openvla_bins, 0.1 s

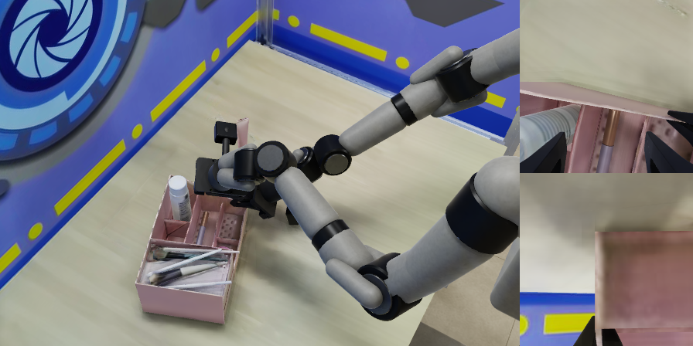R -51 63 1345, -76 31 57, -16 76 -63, 2. L -96 26 1282, -27 21 94, 96 12 25, 46. Camera 1133, 1 -63 -78

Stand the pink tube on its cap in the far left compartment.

128 128 128 128 128 128 0 136 111 131 139 129 119 130
